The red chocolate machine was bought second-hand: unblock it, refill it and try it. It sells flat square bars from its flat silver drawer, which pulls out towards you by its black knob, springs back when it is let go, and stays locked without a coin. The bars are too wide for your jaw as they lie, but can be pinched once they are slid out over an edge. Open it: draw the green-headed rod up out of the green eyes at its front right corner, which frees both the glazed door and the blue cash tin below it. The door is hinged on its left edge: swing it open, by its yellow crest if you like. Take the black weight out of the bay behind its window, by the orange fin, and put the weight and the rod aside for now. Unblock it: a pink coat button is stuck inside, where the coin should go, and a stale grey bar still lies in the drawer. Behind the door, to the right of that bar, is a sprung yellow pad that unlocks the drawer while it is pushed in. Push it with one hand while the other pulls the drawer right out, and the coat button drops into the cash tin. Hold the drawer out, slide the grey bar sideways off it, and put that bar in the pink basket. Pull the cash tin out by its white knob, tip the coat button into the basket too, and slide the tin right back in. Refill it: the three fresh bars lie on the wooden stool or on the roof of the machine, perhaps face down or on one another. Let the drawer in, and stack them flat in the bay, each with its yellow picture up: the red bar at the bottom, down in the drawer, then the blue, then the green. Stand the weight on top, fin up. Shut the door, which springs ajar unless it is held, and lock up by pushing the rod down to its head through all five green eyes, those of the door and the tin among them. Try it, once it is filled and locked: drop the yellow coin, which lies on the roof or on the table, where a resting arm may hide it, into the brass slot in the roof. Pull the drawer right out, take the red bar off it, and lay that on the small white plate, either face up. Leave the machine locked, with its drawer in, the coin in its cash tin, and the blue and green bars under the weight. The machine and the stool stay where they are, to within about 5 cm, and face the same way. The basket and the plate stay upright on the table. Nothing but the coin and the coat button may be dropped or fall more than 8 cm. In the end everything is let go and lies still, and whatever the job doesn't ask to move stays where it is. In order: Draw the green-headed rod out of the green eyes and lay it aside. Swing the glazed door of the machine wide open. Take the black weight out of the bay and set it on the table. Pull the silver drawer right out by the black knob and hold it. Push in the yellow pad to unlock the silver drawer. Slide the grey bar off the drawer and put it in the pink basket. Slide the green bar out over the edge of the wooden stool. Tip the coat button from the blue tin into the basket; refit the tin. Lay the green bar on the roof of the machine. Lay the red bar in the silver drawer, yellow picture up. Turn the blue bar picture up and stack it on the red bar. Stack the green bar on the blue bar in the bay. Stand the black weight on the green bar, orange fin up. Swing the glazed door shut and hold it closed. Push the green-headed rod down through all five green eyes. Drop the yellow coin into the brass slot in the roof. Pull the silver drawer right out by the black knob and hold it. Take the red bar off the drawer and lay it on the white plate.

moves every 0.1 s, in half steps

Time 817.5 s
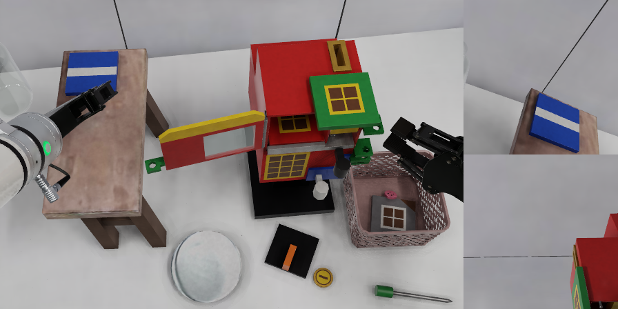C562 R545631327424501565501600500029e633592246 L455644348513564576587457522024e412582244

L495498522497502508500
L494498517
L496498514500502504500
L497500512497502506500
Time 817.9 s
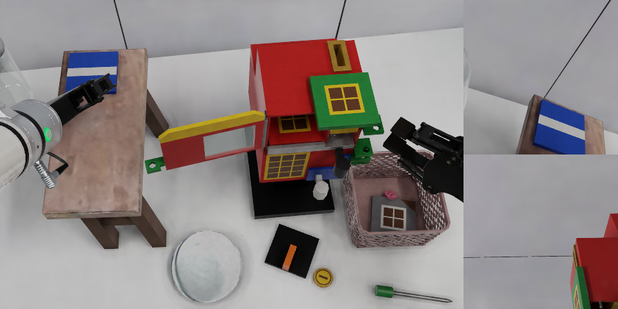C562 R545631327424501565501600500029e633592246 L454644351511566574589460522024e413580248

L498496516499502506500
L496498516500502504500
L497500510
L500498504
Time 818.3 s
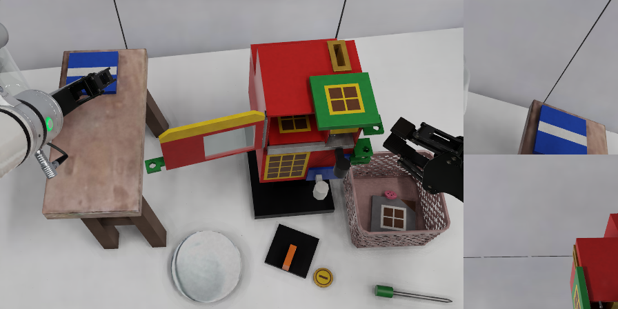C562 R545631327424501565501600500029e633592246 L454644353511567574590462522024e414578251

hold
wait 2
L495504530498506514500
L491512559495512524500
L504502553496512516500
